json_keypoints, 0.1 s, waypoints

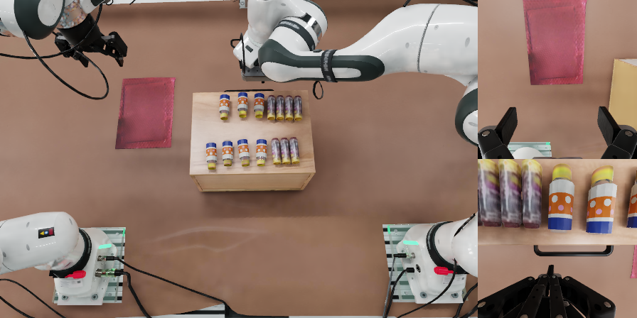R 501 -32 190, 2 -2 -100, 2 100 -2, 0. L 445 385 361, 0 1 -100, -2 -100 -1, 88. Camera -50 27 1046, 32 2 -95, -1 -100 -3
{"right": {"points": [498.8, -30.0, 310.2, 500.4, -42.1, 190.4, 500.8, -22.1, 190.0]}, "left": {"points": [445.4, 383.9, 480.7, 444.4, 330.8, 360.3, 446.4, 438.6, 361.1]}}

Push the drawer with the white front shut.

{"right": {"points": [499.8, -24.2, 391.6, 499.2, -54.9, 271.7, 499.3, 5.5, 271.4]}, "left": {"points": [445.2, 384.0, 480.7, 444.4, 330.9, 360.3, 446.3, 438.9, 361.2]}}
